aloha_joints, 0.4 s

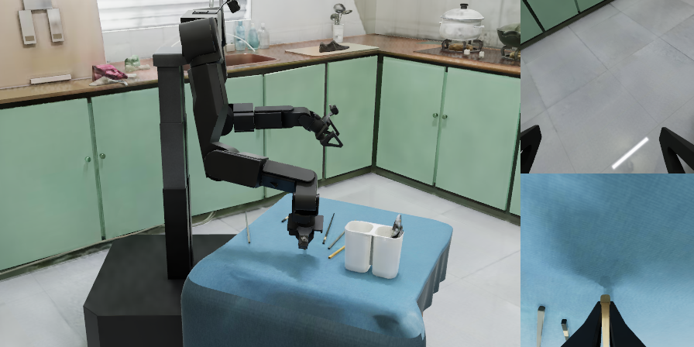R joints -11 18 -13 -67 -50 -78 71, 422 -390 34, 3 29 -96, -99 15 1, 6. L joints 6 -8 0 86 0 0 -36, 604 268 160, 82 9 -56, 0 -99 -15, 99. Torso joints 115. Base. Camera 263 -2027 856, 1 94 -34, 100 -2 0
[0.097, -0.145, -0.004, 1.505, -0.006, -0.006, -0.631, 0.99, -0.197, 0.314, -0.220, -1.166, -0.870, -1.360, 1.240, 0.06, 0.115, 0.000, 0.000, 0.000]

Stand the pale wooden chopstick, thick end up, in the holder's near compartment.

[0.097, -0.145, -0.004, 1.505, -0.006, -0.006, -0.631, 0.99, -0.191, 0.322, -0.208, -1.179, -0.868, -1.364, 1.247, 0.00, 0.115, 0.000, 0.000, 0.000]
